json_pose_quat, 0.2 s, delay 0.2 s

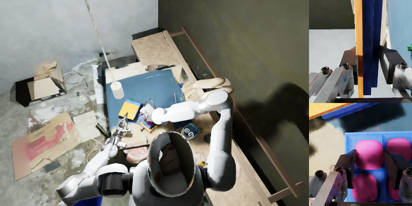R 480 118 152, 40 35 -85, 73 -68 6, 38. L 506 247 147, 93 -37 5, 4 -2 -100, 27. Camera -86 40 1342, 50 0 -87, -3 -100 -2
{"right": {"position": [0.480, 0.118, 0.152], "rotation": [0.085, -0.878, -0.389, -0.265], "gripper": 0.038}, "left": {"position": [0.506, 0.247, 0.147], "rotation": [0.404, -0.386, 0.572, -0.601], "gripper": 0.027}}

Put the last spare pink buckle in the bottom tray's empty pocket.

{"right": {"position": [0.481, 0.125, 0.152], "rotation": [0.086, -0.880, -0.383, -0.268], "gripper": 0.000}, "left": {"rotation": [0.404, -0.387, 0.571, -0.601], "gripper": 0.000}}
